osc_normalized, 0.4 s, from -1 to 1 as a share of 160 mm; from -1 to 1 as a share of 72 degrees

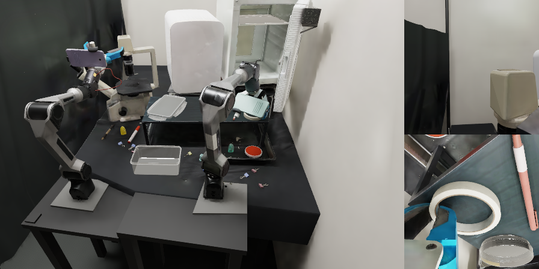R 318 -491 169, 35 -27 -90, 59 81 -1, 10. L 517 261 421, 92 -5 39, -4 -100 -2, 135. Camera -714 -240 786, 81 2 -58, 3 -100 1

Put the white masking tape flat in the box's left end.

[-0.001, -0.018, 0.122, -0.006, -0.005, -0.008, 1.00, 0.000, 0.000, 0.000, 0.000, 0.000, 0.000, -1.00]
